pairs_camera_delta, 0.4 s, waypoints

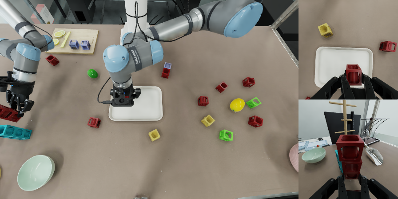R -636 64 599, -41 89 21, -88 -44 15, 45. L -112 -1 651, -4 41 91, -100 2 -5, 45. Camera 700, 5 -41 -91

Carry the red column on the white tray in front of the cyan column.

R: position x=-1 y=+11 z=+20 rotation rx=+0.0 ry=+0.0 rz=+0.1 grip=-40 | L: position x=+0 y=+5 z=+13 grip=-40
